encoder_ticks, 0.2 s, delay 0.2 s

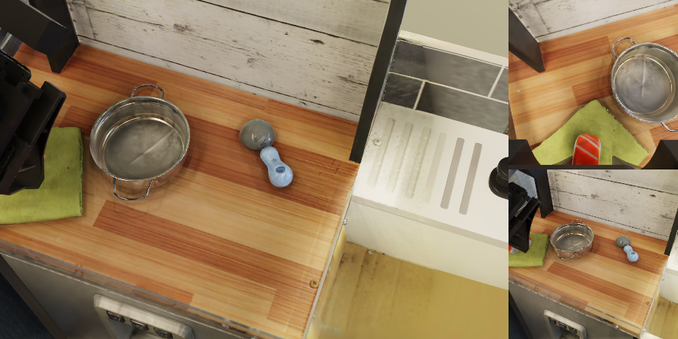R joints 37 92 49 -30 24 52, 259 146 28, 46 -17 -87, -32 -95 1, 44. Camera 15 -171 596, 48 16 -86, 32 -95 0
2466,3094,2602,1712,2323,2637,44

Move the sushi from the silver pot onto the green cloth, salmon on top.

2424,2955,2563,1728,2286,2549,44
